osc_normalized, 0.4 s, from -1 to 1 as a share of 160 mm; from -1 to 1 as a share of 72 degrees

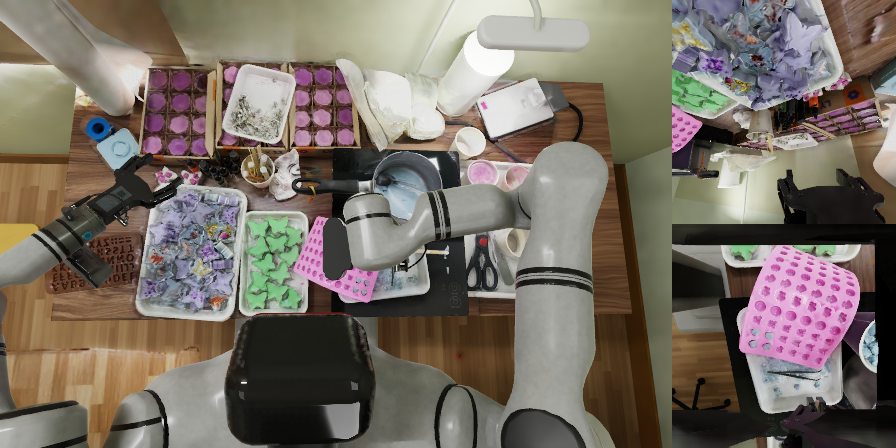R 218 -197 136, 0 -37 -93, 100 -3 1, 7. L 360 277 177, 70 -58 -42, 64 77 0, 65. Camera 147 -2 896, 16 -7 -98, 0 -100 7

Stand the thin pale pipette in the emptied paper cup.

[0.116, 0.582, 0.375, 0.251, -0.057, -0.227, 1.00, 0.000, 0.000, 0.000, 0.000, 0.000, 0.000, -1.00]
